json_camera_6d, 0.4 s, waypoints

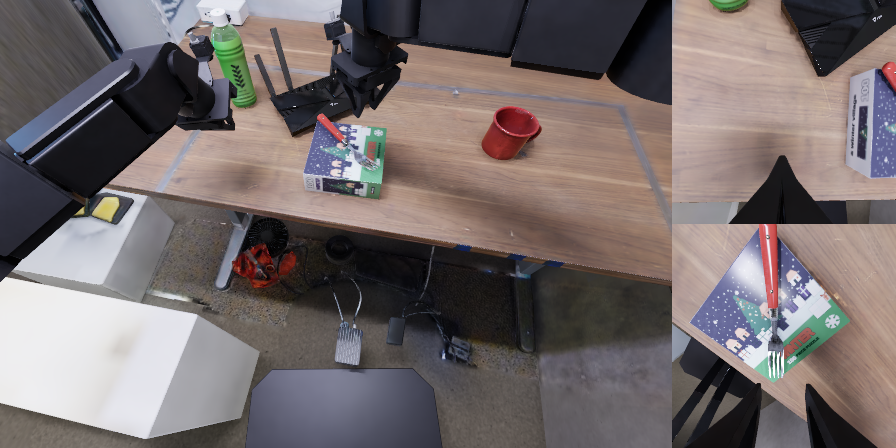R 51 -206 523, 0 50 86, 82 -50 29, 33. L -197 -186 558, 21 9 97, 98 -2 -21, 0. Base. Camera 516, 0 -50 -87
{"right": {"position": [0.051, -0.206, 0.523], "rotation": [-0.579, -0.704, 0.411, 0.815, -0.501, 0.290], "gripper": 0.033}, "left": {"position": [-0.197, -0.186, 0.558], "rotation": [0.004, -0.996, 0.094, 0.978, -0.016, -0.208], "gripper": 0.000}, "base": [0.000, 0.000, 0.000]}

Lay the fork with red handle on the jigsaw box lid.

{"done": true}
